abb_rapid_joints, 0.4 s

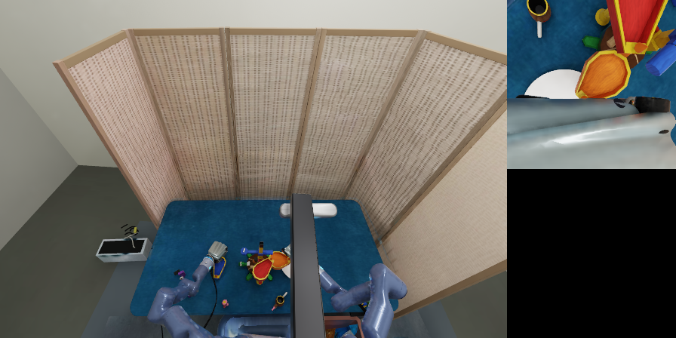R joints 57 -68 -2 -117 -58 68 -52, 406 -86 203, 8 24 -97, 60 76 24, 15, tips -31 88 127, -30 126 130, -28 83 92, -42 84 79, -72 97 93. L joints -36 -94 -15 -59 87 37 8, 455 282 23, -8 -24 -97, 93 -38 1, 8, tips 15 87 120, 12 120 121, 15 85 84, 29 85 71, 58 99 87. Camera -56 73 1302, 70 4 -72, 5 -100 0
T_ROB_R: MoveAbsJ [56.5,-67.7,-2.4,-116.8,-57.7,68.0,-52.1], vmax, fine, tool0;
T_ROB_R: g_MoveTo 14.8;
T_ROB_R: Set_thumb [-31.4,88.3,127.0];
T_ROB_R: Set_index [-30.0,126.1,129.6];
T_ROB_R: Set_middle [-27.8,83.4,92.0];
T_ROB_R: Set_ring [-41.9,84.1,78.6];
T_ROB_R: Set_little [-71.6,97.5,92.6];
T_ROB_L: MoveAbsJ [-36.4,-94.4,-15.1,-58.5,87.0,37.0,8.4], vmax, fine, tool0;
T_ROB_L: g_MoveTo 8.1;
T_ROB_L: Set_thumb [15.1,87.3,120.0];
T_ROB_L: Set_index [12.3,119.5,121.3];
T_ROB_L: Set_middle [14.9,84.8,84.3];
T_ROB_L: Set_ring [29.2,85.0,71.1];
T_ROB_L: Set_little [57.9,98.8,87.3];

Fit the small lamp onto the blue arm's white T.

T_ROB_R: g_MoveTo 17.8;
T_ROB_R: Set_thumb [-31.1,89.1,126.5];
T_ROB_R: Set_index [-29.9,125.8,129.5];
T_ROB_L: MoveAbsJ [-36.6,-94.4,-14.7,-58.2,87.6,37.0,7.4], vmax, fine, tool0;
T_ROB_L: g_MoveTo 0.0;
T_ROB_L: Set_thumb [14.6,88.7,119.0];
T_ROB_L: Set_index [11.8,117.7,120.3];
T_ROB_L: Set_little [57.8,98.7,87.2];
